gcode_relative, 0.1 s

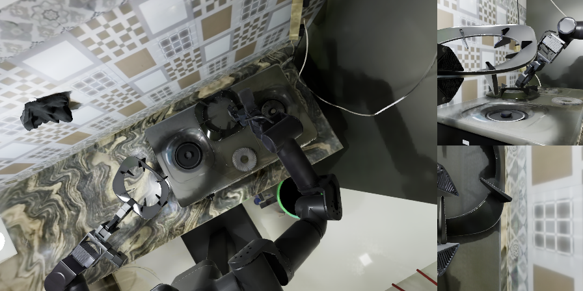R 497 -489 205, 62 -3 -78, -5 -100 0, 56. L 339 89 293, 36 -93 -6, -2 5 -100, 7. Camera 290 -283 1146, 9 -5 -100, -50 -87 -1

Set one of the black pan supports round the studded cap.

T1 G91 G1 X-0.7 Y0.5 Z8.0 A0.0 B0.0 C0.0 S15.0
T2 G91 G1 X0.0 Y0.0 Z0.0 A0.0 B0.0 C0.0 S0.0
